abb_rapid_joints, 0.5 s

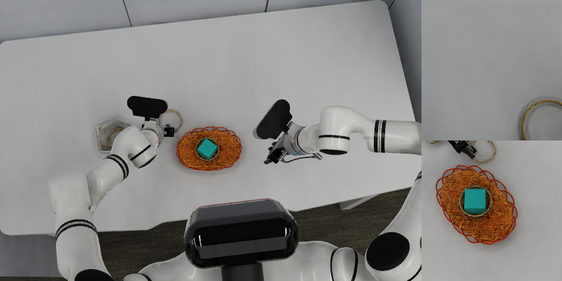R joints 51 69 -151 -108 61 55 31, 310 -146 163, 20 20 -96, 72 -69 1, 8. L joints -52 -107 150 47 -41 -33 -47, 444 140 16, 42 -10 -90, -23 -97 0, 29. Camera 17 49 1366, 27 -3 -96, -12 -99 0
T_ROB_R: MoveAbsJ [51.5,69.5,-151.5,-108.5,61.3,54.7,30.9], vmax, fine, tool0;
T_ROB_R: g_MoveTo 7.7;
T_ROB_L: MoveAbsJ [-52.4,-106.9,149.8,47.3,-41.3,-33.4,-46.5], vmax, fine, tool0;
T_ROB_L: g_MoveTo 28.7;

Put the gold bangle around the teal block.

T_ROB_R: g_MoveTo 7.3;
T_ROB_L: MoveAbsJ [-53.3,-106.6,149.9,45.6,-45.0,-33.4,-43.2], vmax, fine, tool0;
T_ROB_L: g_MoveTo 30.2;
